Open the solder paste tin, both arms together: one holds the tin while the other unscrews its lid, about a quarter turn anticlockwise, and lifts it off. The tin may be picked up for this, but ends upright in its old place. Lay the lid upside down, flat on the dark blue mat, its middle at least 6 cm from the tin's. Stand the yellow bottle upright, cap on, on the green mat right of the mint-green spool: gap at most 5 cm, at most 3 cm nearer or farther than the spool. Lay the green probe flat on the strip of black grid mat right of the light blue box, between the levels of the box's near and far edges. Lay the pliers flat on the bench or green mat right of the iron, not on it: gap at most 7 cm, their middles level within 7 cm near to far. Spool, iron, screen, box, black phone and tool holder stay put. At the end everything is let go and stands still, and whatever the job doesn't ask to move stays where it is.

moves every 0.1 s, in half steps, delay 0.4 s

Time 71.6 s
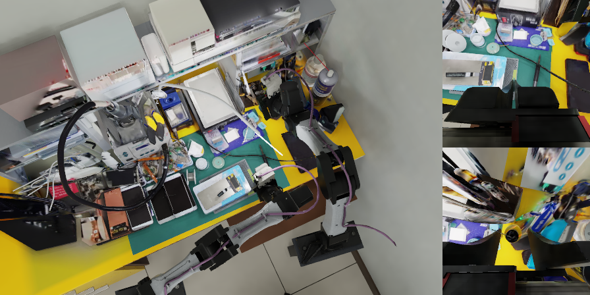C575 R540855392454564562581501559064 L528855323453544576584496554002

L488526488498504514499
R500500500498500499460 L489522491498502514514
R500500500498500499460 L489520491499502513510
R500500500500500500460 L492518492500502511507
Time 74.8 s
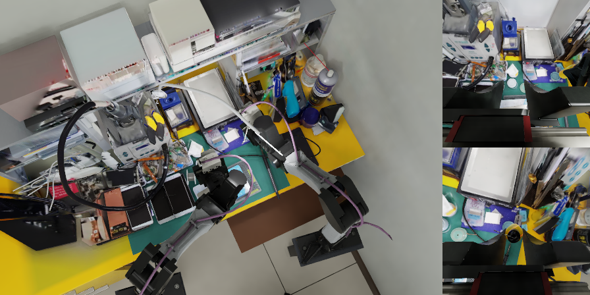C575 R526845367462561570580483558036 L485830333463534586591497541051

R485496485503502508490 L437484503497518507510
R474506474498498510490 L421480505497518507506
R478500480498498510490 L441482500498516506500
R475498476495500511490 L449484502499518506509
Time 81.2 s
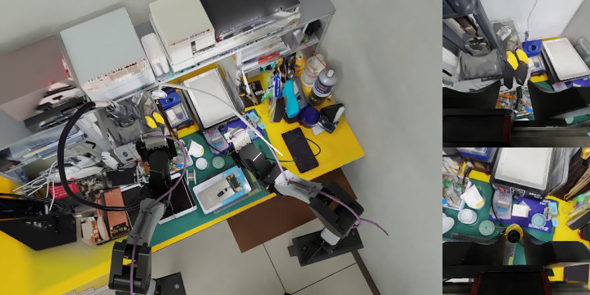C575 R512854349454556568580494559036 L445831352477532592597501524065

R509508493 L500486509
R509508495 L502486510
R511508496 L502486510
R509508495 L502486510
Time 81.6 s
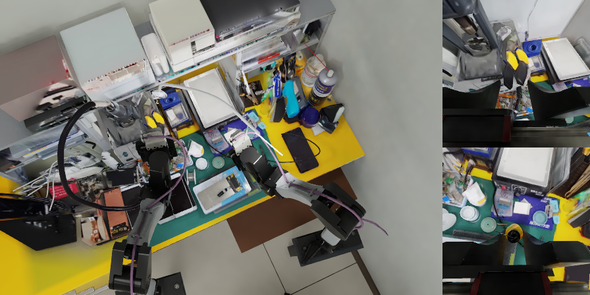C575 R513854347453556568580494559036 L445831352478532592597501523065

R509508495 L502486510
R509508495 L500486509
R509508495 L502486510
R509508495 L500486509
R509508495 L502484510
R509508495 L500484509
R508508497 L500484509
R507508499 L500484509
R504508500 L500484509
R504508500 L500484509
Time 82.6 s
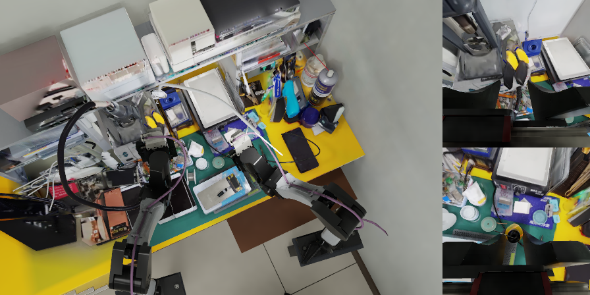C575 R513854346454556569581494559036 L445832352478533592597501523065

R504508500 L501486507
R504508500 L500492504
R504508500 L501496503
R504508500
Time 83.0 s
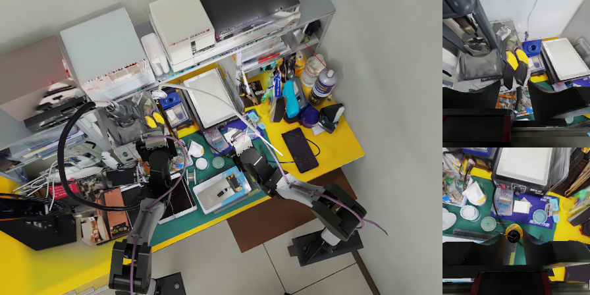C575 R513854346454556569581494559036 L445831352478532592597501523065

R504508500
R504508500
R504508500
R504508500
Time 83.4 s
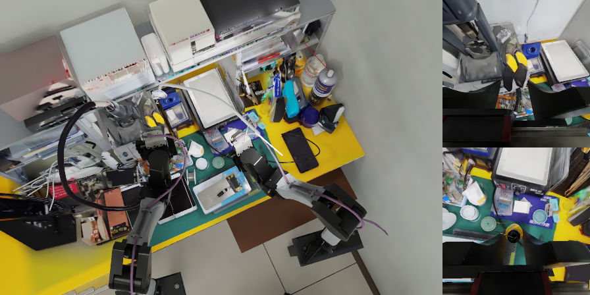C575 R513854346454556569581494559036 L445830353478531592597500523065

R504506500
R504504502
R500502504
R499500508
R496498509
R496498509500500500526 L500500500500500500460
R495498511500500500526 L500500500500500500460
R496498509500500500523 L500500500500500500460
R493490512 L500500500500500500460
R490486513 L500500500500500500460
R491486511
R491486511
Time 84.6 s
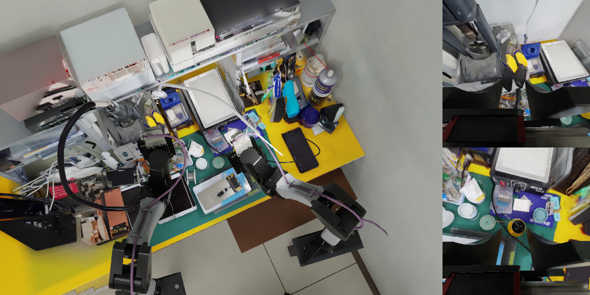C575 R514856345455558568581494559061 L446830353478531592597500523053

R494482508493500517500 L500478496
R497478503485500529500 L501456492
R509458484481500533500 L505436489
R517432470484498537500 L508416482
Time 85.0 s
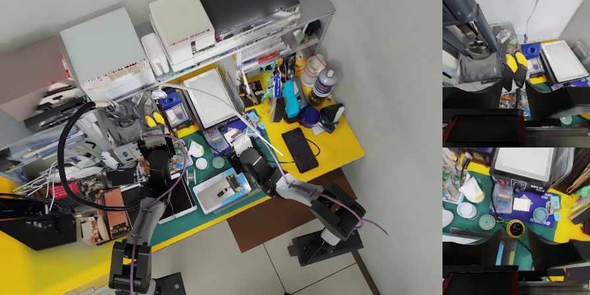C575 R514856345455558568581494559061 L446830353478531592597500523053

R520412469491498535500 L531420470509500500490
R524412475498500530500 L553428460513498499490
R526426481499500523500 L563446455512498498490
R538430488504502517500 L561470446508496497490
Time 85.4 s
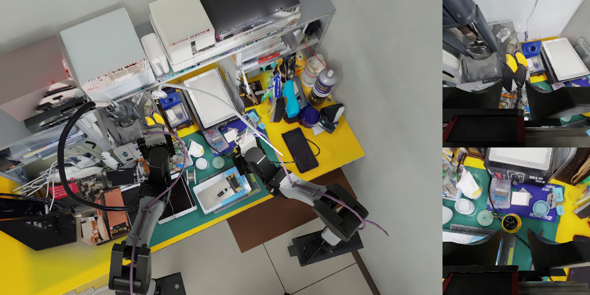C575 R518857343454561564582503557061 L446829352478536591597502523053

R548428495508506512500 L553488438503492497490
R555426498511506509500 L555498430501492498490
R559424504513508506508 L555502428501496498490
R564428508510508502508 L551502428501500498490
